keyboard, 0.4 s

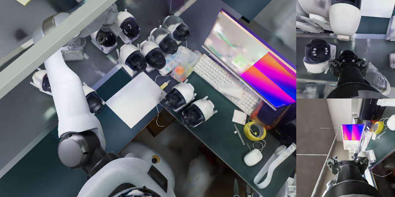R 371 867 -105, 6 -7 100, 0 100 7, 102. L -233 1061 650, -15 98 14, -68 0 -73, 101. Camera 1182, 0 96 26, 100 0 0

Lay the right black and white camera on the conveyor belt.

L> d2 r6 s1
